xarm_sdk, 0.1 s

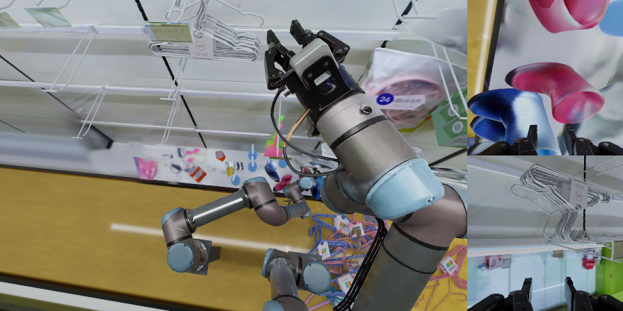R 424 -35 1608, 87 49 0, -49 87 1, 41. L 578 -395 321, 36 -31 -88, 92 29 28, 35. Camera 81 -13 1883, 37 12 -92, 12 -99 -8
right.set_servo_cartesian([423.7, -35.2, 1608.3, 90.4, 89.7, 120.0])
right.set_gripper_position(400)
left.set_servo_cartesian([578.3, -395.5, 321.1, 162.4, 22.8, 100.4])
left.set_gripper_position(343)

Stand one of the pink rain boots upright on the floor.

right.set_servo_cartesian([423.5, -35.2, 1608.1, 83.0, 89.6, 112.6])
right.set_gripper_position(393)
left.set_servo_cartesian([585.4, -389.7, 307.2, 162.0, 22.8, 100.7])
left.set_gripper_position(340)
